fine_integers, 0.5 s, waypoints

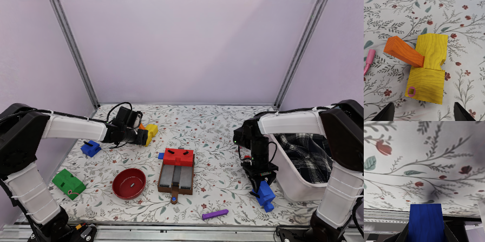R 155 -267 56, -46 -11 -88, 25 -97 -1, 36. L 397 223 77, 67 -13 -73, -20 -98 -1, 72. Camera -172 9 649, 77 2 -64, 2 -100 -1
15542,-26675,5616,29717,3841,-7421,3563,39712,22285,7687,28434,-2942,11301,7216

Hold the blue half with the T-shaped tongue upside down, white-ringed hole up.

17442,-17574,19497,35496,6487,-5079,0,30225,16637,17026,22529,-495,10653,7768
